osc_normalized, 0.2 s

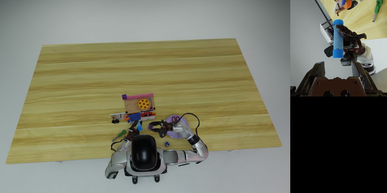R 184 -50 329, 13 94 -32, -51 -21 -83, 43. L 240 27 283, 74 -53 41, 22 77 60, 22. Camera -110 -7 1299, 46 -1 -89, -4 -100 -1

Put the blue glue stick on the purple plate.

[0.025, 0.150, -0.051, 0.002, 0.003, -0.004, -0.09, 0.000, 0.000, 0.000, 0.000, 0.000, 0.000, 1.00]
